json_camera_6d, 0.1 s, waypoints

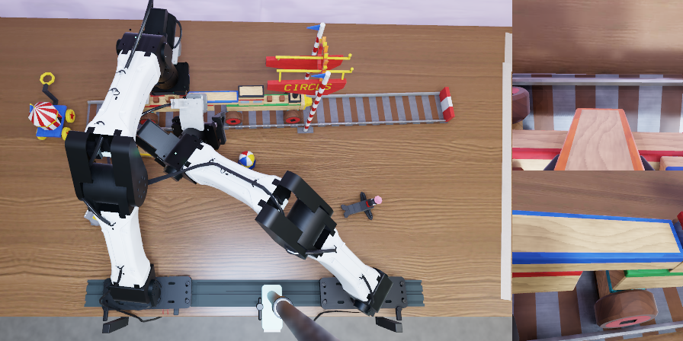R -114 -131 861, 26 -64 72, 95 5 -30, 70. L -205 -205 887, -3 5 100, 100 -2 4, 31. Camera 912, 2 -28 -96
{"right": {"position": [-0.114, -0.131, 0.861], "rotation": [-0.152, -0.766, -0.625, 0.954, 0.052, -0.295], "gripper": 0.070}, "left": {"position": [-0.205, -0.205, 0.887], "rotation": [-0.024, -0.999, 0.044, 0.999, -0.023, 0.035], "gripper": 0.031}}

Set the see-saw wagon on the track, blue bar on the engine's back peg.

{"right": {"position": [-0.113, -0.131, 0.862], "rotation": [-0.156, -0.766, -0.623, 0.952, 0.052, -0.302], "gripper": 0.070}, "left": {"position": [-0.206, -0.206, 0.881], "rotation": [-0.027, -0.999, 0.027, 0.999, -0.026, 0.037], "gripper": 0.000}}
